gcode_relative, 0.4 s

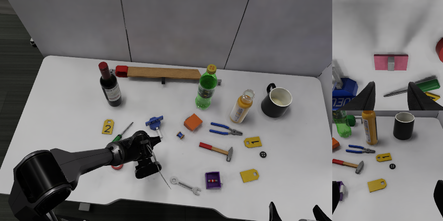R 115 -312 246, 88 3 -48, 4 -100 1, 99. L 287 124 79, 32 16 -93, -46 89 0, 35. Camera -4 -7 938, 46 5 -89, 12 -99 0

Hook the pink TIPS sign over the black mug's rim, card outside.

T2 G91 G1 X-0.2 Y0.3 Z0.2 A0.0 B0.0 C0.0 S34.4
